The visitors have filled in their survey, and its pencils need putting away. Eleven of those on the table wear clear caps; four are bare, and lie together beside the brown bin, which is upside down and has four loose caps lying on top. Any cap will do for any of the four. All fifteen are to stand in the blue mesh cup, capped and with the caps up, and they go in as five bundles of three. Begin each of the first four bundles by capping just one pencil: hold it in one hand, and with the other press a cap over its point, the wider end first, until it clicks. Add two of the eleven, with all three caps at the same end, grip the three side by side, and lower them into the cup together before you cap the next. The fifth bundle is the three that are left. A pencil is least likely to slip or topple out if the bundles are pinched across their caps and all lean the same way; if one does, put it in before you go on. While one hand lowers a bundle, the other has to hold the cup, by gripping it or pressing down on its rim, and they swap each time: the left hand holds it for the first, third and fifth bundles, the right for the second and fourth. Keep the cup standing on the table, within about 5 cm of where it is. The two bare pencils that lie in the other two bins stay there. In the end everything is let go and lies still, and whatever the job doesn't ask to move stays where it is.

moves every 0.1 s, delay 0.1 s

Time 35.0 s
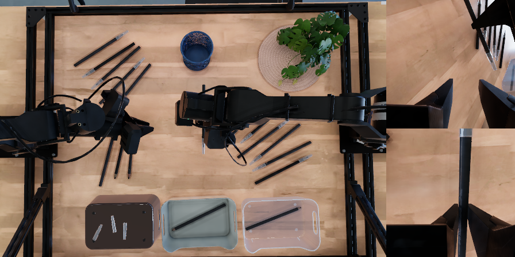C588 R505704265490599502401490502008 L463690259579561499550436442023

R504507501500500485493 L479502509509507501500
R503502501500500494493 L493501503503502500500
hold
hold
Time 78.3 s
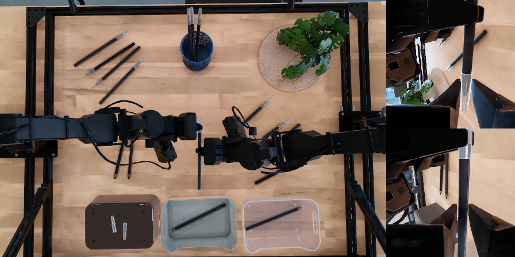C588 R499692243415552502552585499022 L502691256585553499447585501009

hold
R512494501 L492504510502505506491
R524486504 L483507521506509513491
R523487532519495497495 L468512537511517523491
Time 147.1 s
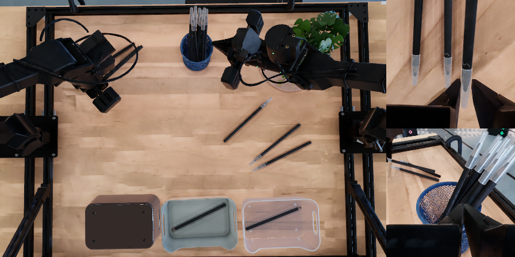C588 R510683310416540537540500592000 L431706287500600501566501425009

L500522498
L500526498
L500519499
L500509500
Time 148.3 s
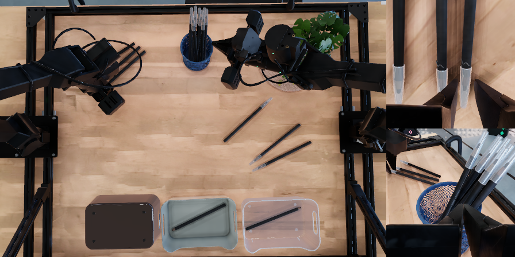C588 R510683310416540537540500592000 L431714287500600500566500425014

hold
L500491502500496500500
L499482503500492500500
L500483506500472499500
L499490508500453499500
L500495511500443499500
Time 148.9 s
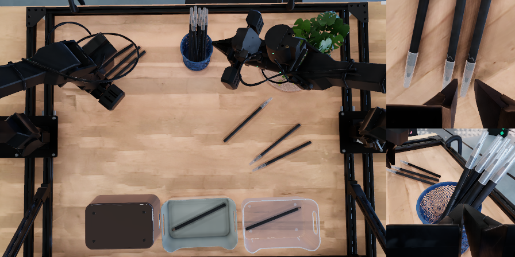C588 R510683310416540537540500592000 L430709290500600501593500463014

L500496511499444499500
L500496512499445499506
L500496512499444499506
L499497511499444500506
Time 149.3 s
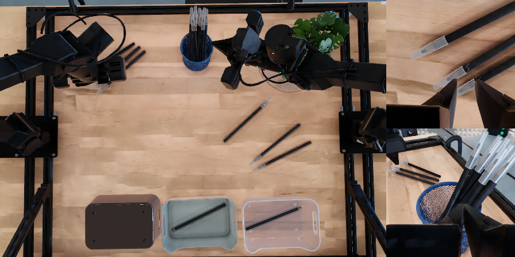C588 R510683310416540537540500592000 L430707294500600500592500539020

L499497511499444500500
L499496511500444500500
L500496512500444499500
L500497512500445499505
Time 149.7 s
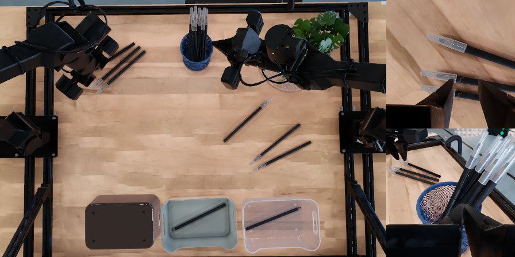C588 R510683310416540537540500592000 L430706299500600500538500593022

L499497511499444499505
L499496511499444499505
L499496512499444499500
L500497509499456499500
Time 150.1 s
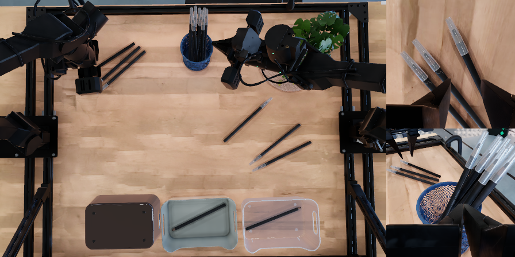C588 R510683310416540537540500592000 L429705304500600500464500593028

L500498506500467499500
L500499503500484500500
L500500501500495500500
hold
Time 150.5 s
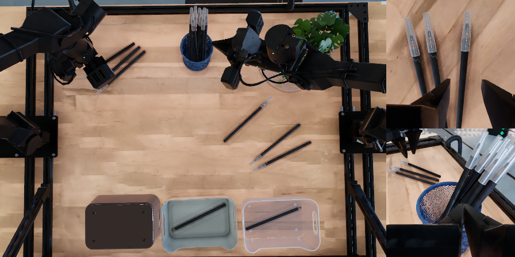C588 R510683310416540537540500592000 L429704305501600500445500583028

hold
hold
hold
L500506500
L500514501
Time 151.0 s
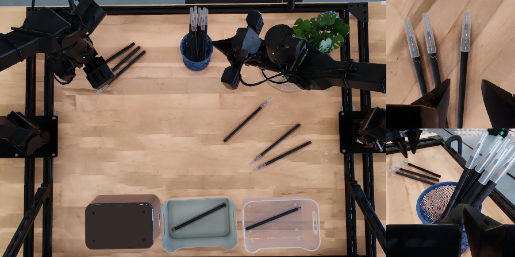C588 R510683310416540537540500592000 L429705305500600500445500583028

L500522501500500500494
L501526501500500500494
L500519500
L500509500
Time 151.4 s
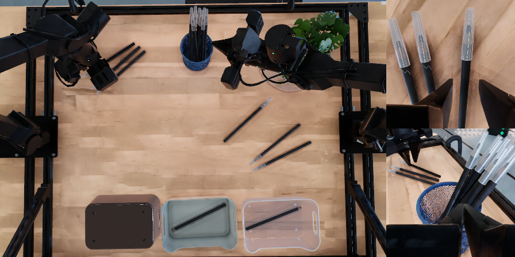C588 R510683310416540537540500592000 L429714306501600501445500583022

L500503500500500500477
L500501500500500500477
L500500500500500500489
L500500500500500500493
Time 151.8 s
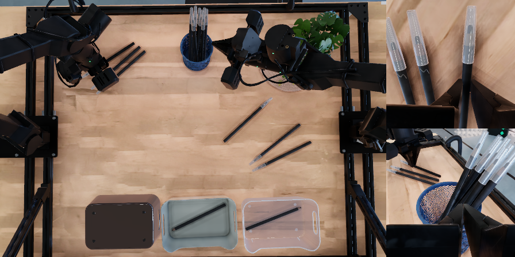C588 R510683310416540537540500592000 L429714305500600500445500583007

L500500500500500500494
L500500500500500500493
L501488499
L502477497
L504474493500491500493
L506478490499482500493
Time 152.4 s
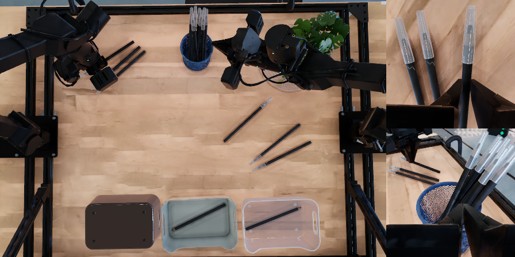C588 R510683310416540537540500592000 L430707304500600500443500582007

L505487494500487500493
L502495498500496500493
hold
hold
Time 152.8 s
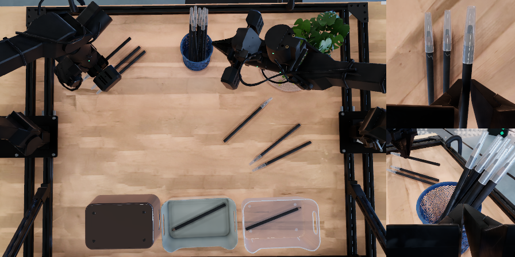C588 R510683310416540537540500592000 L431704302500600499433500574007

hold
L500507501
L501513501
L501521501
L501526501
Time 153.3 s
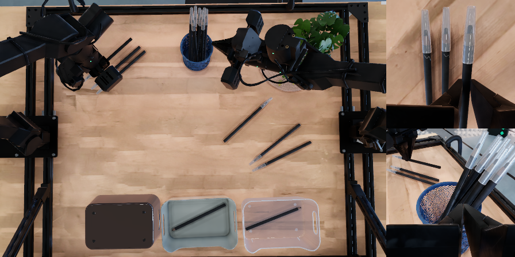C588 R510683310416540537540500592000 L431710303500600500433500574007

L500519500
L500509500
L500503500
hold
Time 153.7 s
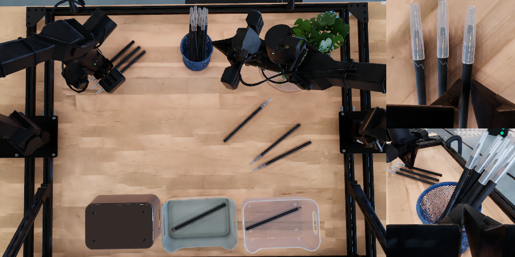C588 R510683310416540537540500592000 L432714303500600500433500574007

L500500500500499500514
L500500500500499500507
L500500500500500500505
hold
